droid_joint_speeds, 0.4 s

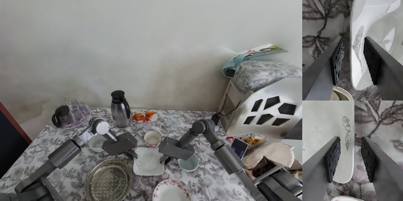R joints 141 -86 -123 -61 52 91 30, 493 -73 34, 0 44 -90, 0 -90 -44, 26. L joints -117 -91 130 -82 -40 84 -43, 518 100 38, -2 -50 -87, 1 -87 50, 24. Torso joints 257. Base. Camera 56 1 798, 80 0 -61, 0 -100 0

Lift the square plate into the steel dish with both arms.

[0.00, -0.01, -0.01, 0.02, 0.00, -0.02, -0.01, 0.74, 0.00, -0.01, 0.00, 0.02, 0.01, -0.02, 0.01, 0.76, 0.000, 0.000, 0.000, 0.000]
